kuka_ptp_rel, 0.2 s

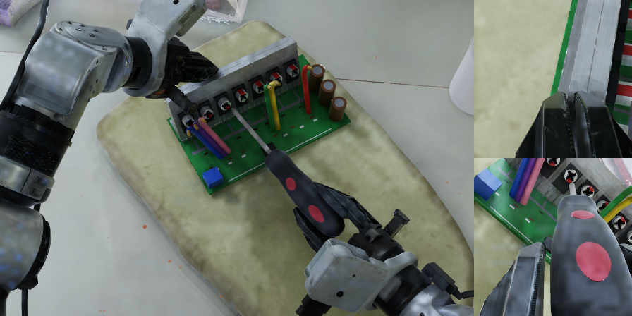R joints -40 -92 71 -39 29 -7 -21, 273 -95 141, 75 62 -22, 60 -50 63, 26. L joints -81 24 -30 48 -32 56 -41, 436 17 118, 40 -61 -68, -71 -68 19, 0. Camera 79 -29 682, 40 2 -92, 4 -100 0

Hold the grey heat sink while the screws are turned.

R: PTP_REL {A1 3.81, A2 2.74, A3 0.84, A4 0.28, A5 16.33, A6 -9.82, A7 0.17}
R: GRIP(15.5)
L: PTP_REL {A1 -0.15, A2 -0.07, A3 -0.09, A4 0.36, A5 0.04, A6 -0.15, A7 -0.15}
